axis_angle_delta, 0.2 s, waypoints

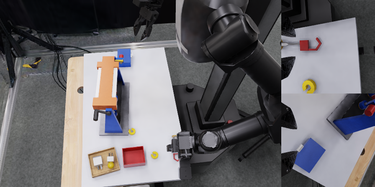R 223 -265 192, 41 29 -86, 57 -82 0, 44. L 110 329 58, -1 -25 -97, 100 -9 1, 38. Camera 312 724 1192, -5 -53 -85, -99 10 0

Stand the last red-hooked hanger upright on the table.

right position: 0.0 0.0 0.0; gripper: 4.5
left position: -0.2 0.3 -0.2; rotation: -0.38 0.55 0.74 1.4; gripper: 3.9
